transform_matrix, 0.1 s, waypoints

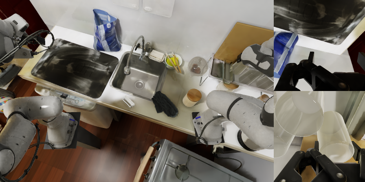R 314 -682 233, 30 -8 -95, 26 97 0, 65. L 347 525 390, 47 0 -88, 1 100 1, 89. Camera -245 -2 1070, 41 -1 -91, -2 -100 0
right matrix: -0.919 0.257 0.297 0.314 0.246 0.966 -0.077 -0.682 -0.307 0.002 -0.952 0.233; gripper: 0.065
left matrix: -0.880 0.009 0.474 0.347 0.011 1.000 0.001 0.525 -0.474 0.006 -0.880 0.390; gripper: 0.089

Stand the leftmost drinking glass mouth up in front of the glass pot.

right matrix: -0.917 0.257 0.304 0.314 0.242 0.966 -0.086 -0.683 -0.316 -0.005 -0.949 0.291; gripper: 0.025
left matrix: -0.872 0.109 0.476 0.344 0.083 0.994 -0.075 0.459 -0.482 -0.026 -0.876 0.397
